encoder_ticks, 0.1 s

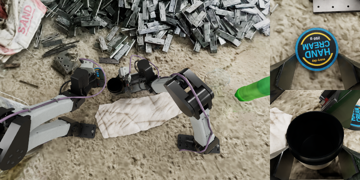R joints 44 132 64 50 -64 -14, 245 130 31, -31 94 -14, 95 31 -3, 83. L joints -16 75 15 24 -12 -9, 297 260 21, 82 0 -57, 0 -100 0, 84. Camera 38 -16 718, 28 6 -96, 11 -99 -3
2546,3547,2773,2618,1325,1884,83,1871,2902,2218,2319,1906,1944,84

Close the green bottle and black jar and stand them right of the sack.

2547,3500,2778,2571,1314,1885,68,1871,2902,2218,2320,1906,1944,71
